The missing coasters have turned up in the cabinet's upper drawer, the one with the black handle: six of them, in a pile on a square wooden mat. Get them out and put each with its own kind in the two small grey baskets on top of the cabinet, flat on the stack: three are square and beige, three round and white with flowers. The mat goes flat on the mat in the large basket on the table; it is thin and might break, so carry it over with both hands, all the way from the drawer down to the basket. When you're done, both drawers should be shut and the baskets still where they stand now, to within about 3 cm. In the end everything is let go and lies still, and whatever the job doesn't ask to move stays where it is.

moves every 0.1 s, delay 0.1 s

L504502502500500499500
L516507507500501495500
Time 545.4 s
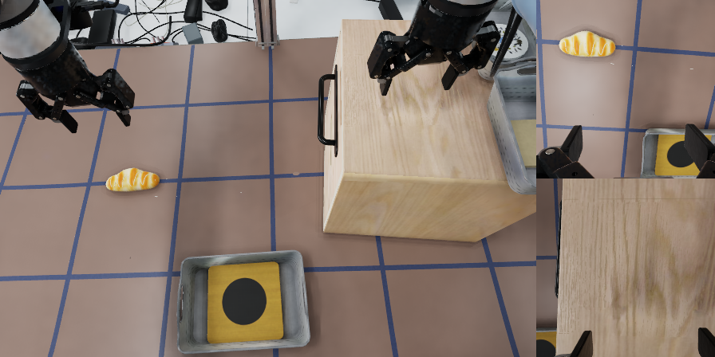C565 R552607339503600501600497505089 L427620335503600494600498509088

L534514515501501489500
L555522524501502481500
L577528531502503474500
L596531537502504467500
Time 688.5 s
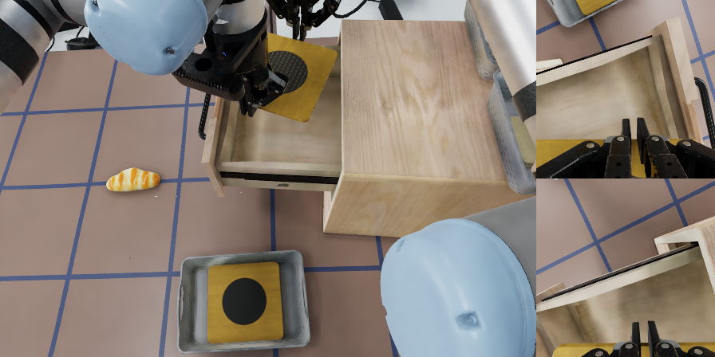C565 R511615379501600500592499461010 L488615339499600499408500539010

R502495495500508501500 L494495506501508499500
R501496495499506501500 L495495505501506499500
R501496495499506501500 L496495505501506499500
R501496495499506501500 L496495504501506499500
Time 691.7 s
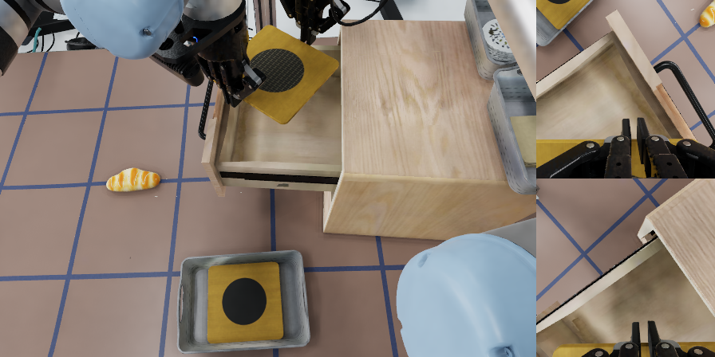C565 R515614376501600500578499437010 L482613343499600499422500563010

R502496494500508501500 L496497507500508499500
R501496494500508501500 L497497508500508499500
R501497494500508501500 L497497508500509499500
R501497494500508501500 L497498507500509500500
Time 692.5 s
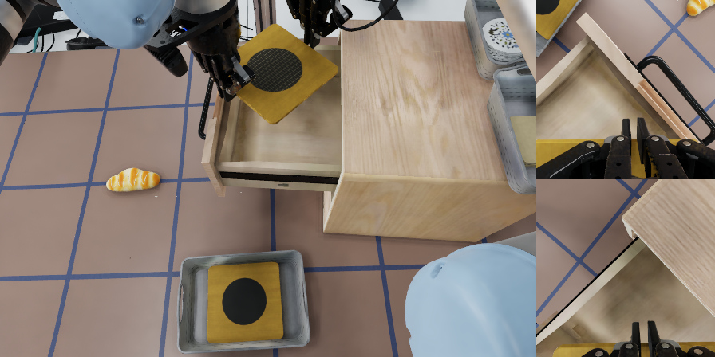C565 R516614374500600500569500427010 L480613346499600499431500573010

R501497494500508500500 L497497508501508499500
R501497494500508500500 L497497508501508499500
R501497494500508500500 L498497508501508499500
R500497495500506501500 L499498507501507499500
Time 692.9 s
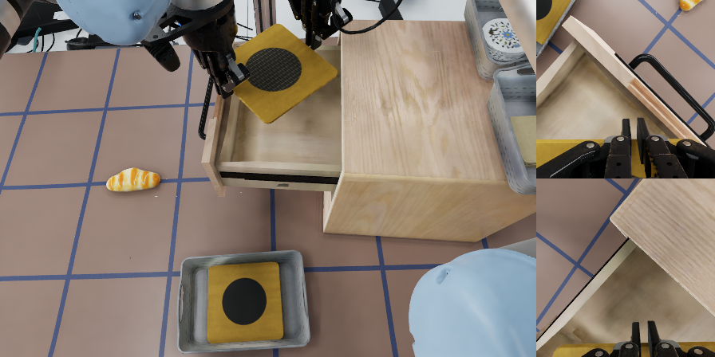C565 R517614373501600500563499423010 L478613347499600499436500577010

R500497495500506501500 L499498506500506499500
R500497495500506501500 L499498506500506499500
R499497495500505501500 L499498506500505499500
R499497495500505501500 L500498505500505500500
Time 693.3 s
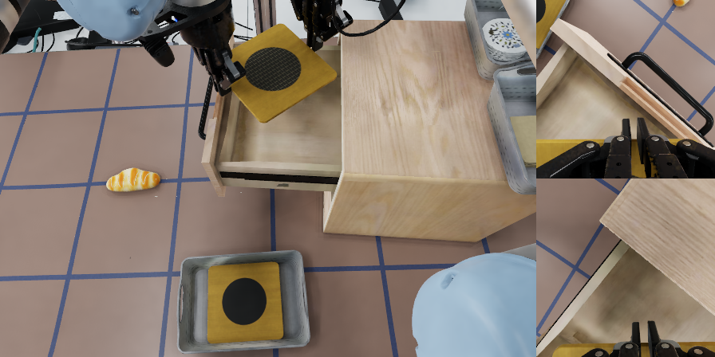C565 R518614372501600499559499419010 L478613349500600500441500581010

R499497495500505501500 L500498505501505500500
R499496496500505501500 L500498505501505500500
R499496496500504501500 L500497504501504500500
R499497496500504501500 L500497504501504499500
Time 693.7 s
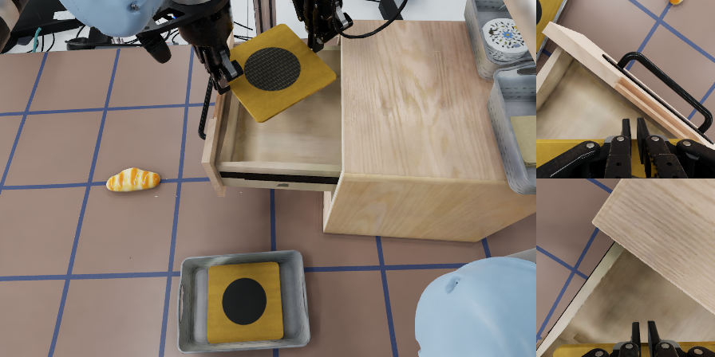C565 R518614371501600499556499417010 L477613350499600499444500583010

R499497496500504501500 L500497505501504499500
R499497496500504501500 L500497505501504499500
R499497496501504501500 L501498505500504499500
R499497496501504500500 L501498505500504499500
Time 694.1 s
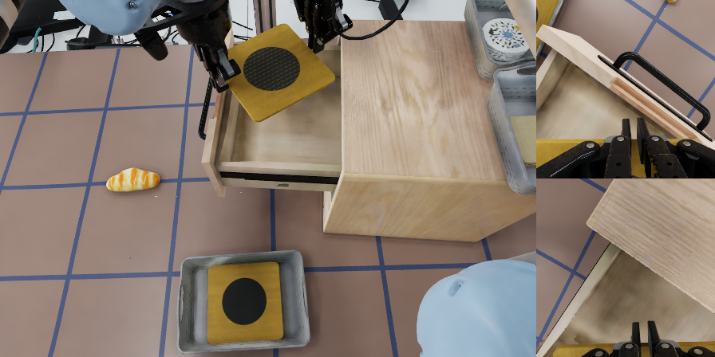C565 R518614371500600499553499415010 L476613351499600500447500585010

R499497496501504500500 L501498504500505499500
R499497496500504500500 L501498504500505499500
R499497496500504501500 L501498504501505499500
R498497496 L501498503501503500500
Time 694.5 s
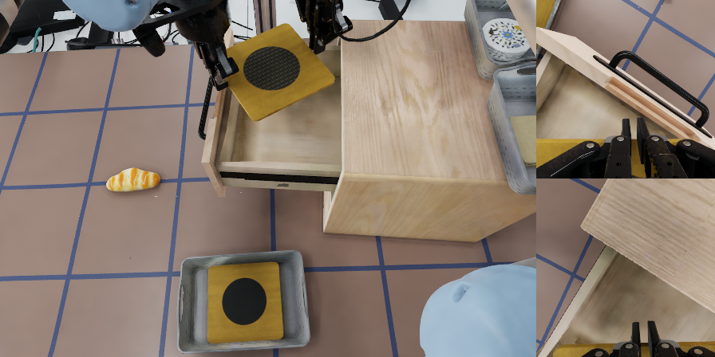C565 R518614370501600500549499413010 L476613352500600499450500587010

R498497496 L501498502
R498497497 L502498502
R498497498 L502498501
R498497498 L502498501
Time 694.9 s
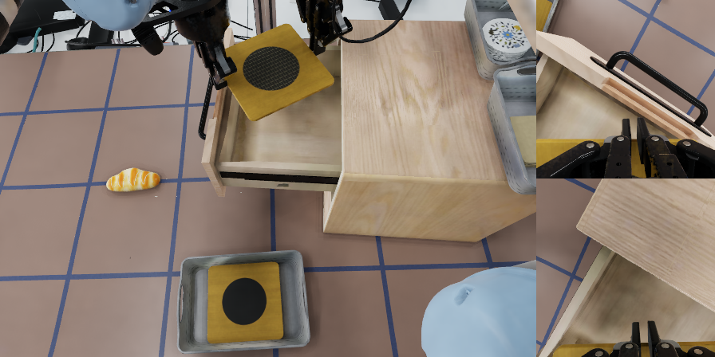C565 R518614370501600499548499412010 L476613352499600500451500587010

R498497499 L503498501
R498497499 L503498501
R498497499 L503498501
R498497497500502500500 L502498502500503499500
R499497496500504500500 L501497504500505499500
R499497495500505500500 L501497506500506499500
R499497494500506500500 L500497507500507499500
R499497493501507501500 L500498507500508499500
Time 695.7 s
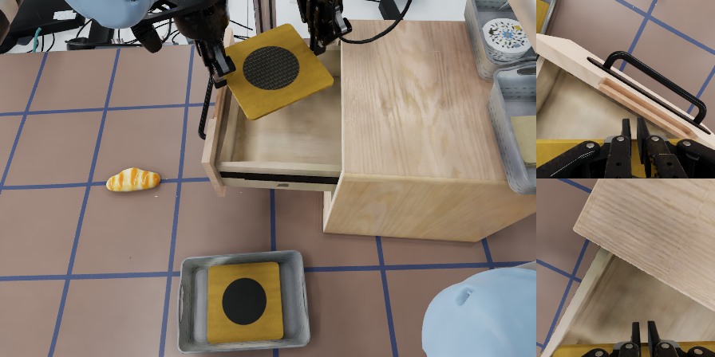C565 R519614370501600499545499411010 L476613353499600500454500589010

R499497493501508501500 L500498507500508499500
R499496493501508501500 L500498507500508499500
R499496494500508501500 L500498508500508499500
R499496494500508501500 L500498508501508499500
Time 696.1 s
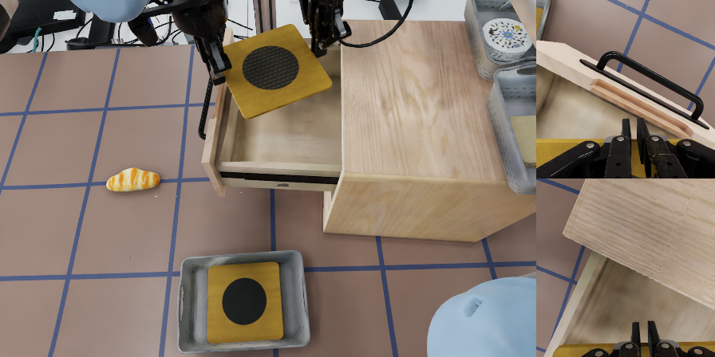C565 R519614368501600500540499408010 L475613354500600499460500592010

R498497494500508501500 L500498508501509499500
R499497493500508501500 L501498508501509500500
R499497493500508501500 L501498508501509500500
R499497494500508501500 L501498508500508500500
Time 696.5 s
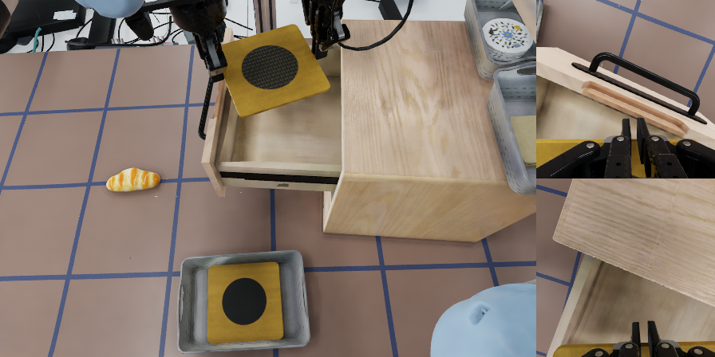C565 R519614367501600499533499406010 L474613356500600500466500594010

R498497494500508501500 L501498508500508499500
R498497494500508501500 L501498508500508499500
R498497494501508501500 L501498508500508499500
R498497494501508501500 L501498508500509499500
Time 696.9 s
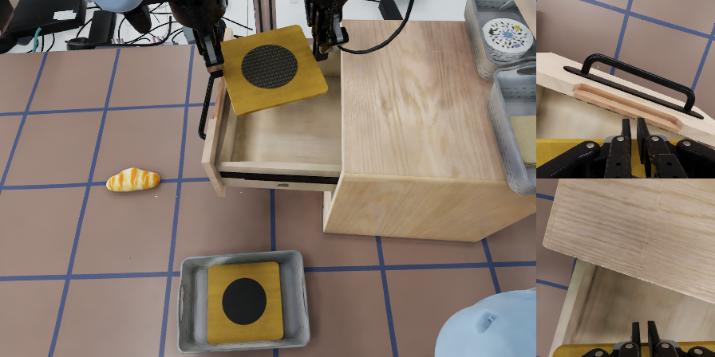C565 R520614366501600499526499403010 L474613358499600500474500596010

R498497494501508501500 L502498507500508499500
R498497495501506500500 L502498506500507499500
R497497495500506500500 L502498505500506499500
R497497495500505500500 L502498505500506500500
